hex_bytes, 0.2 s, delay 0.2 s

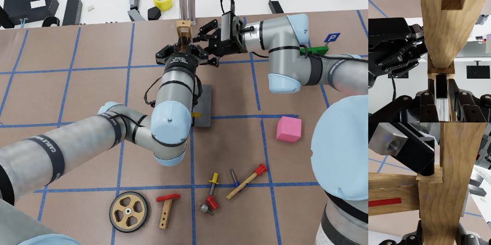R -12 603 525, -90 39 21, 6 -35 93, 39. L -28 525 473, 6 32 94, -100 0 6, 22. Camera 801, -5 91 41, 100 6 0

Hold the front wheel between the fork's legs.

7FC8007BB8008008005017EC7FC7A67FD7F580698F
